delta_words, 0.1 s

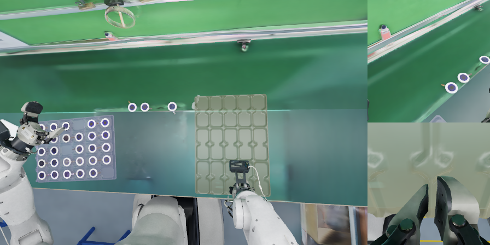R 111 792 -207, 0 100 7, 100 0 1, 5. L -516 534 69, 64 11 76, 77 0 -64, 126. Camera 835, -15 99 6, 99 15 0

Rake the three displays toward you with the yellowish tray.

R right 4 down 6 near 3 tipaway 0 close 5 L right 0 tipaway 0
